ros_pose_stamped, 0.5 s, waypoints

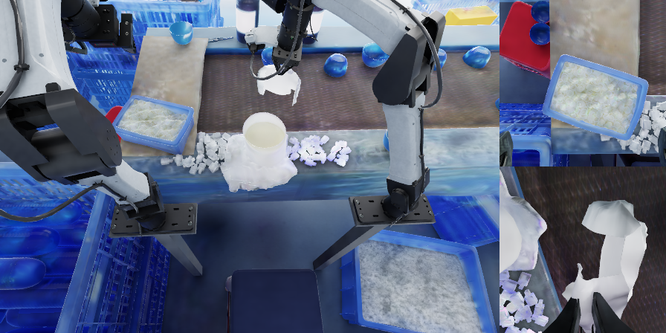R 339 -28 190, 13 8 -99, 97 -20 12, 10. L 272 358 308, 44 1 -90, 1 -100 0, 98. Camera -240 101 677, 50 -5 -86, -5 -100 3
right_pose: {position: {x: 0.3385, y: -0.0280, z: 0.1899}, orientation: {x: 0.770, y: 0.634, z: 0.076, w: 0.013}}
right_gripper: {position: 0.0102}
left_pose: {position: {x: 0.2716, y: 0.3584, z: 0.3077}, orientation: {x: -0.974, y: -0.004, z: -0.227, w: 0.002}}
left_gripper: {position: 0.0981}

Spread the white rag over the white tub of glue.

right_pose: {position: {x: 0.3274, y: -0.0283, z: 0.2264}, orientation: {x: 0.758, y: 0.642, z: 0.115, w: 0.002}}
right_gripper: {position: 0.0000}
left_pose: {position: {x: 0.2717, y: 0.3584, z: 0.3078}, orientation: {x: -0.974, y: -0.004, z: -0.227, w: 0.002}}
left_gripper: {position: 0.0982}
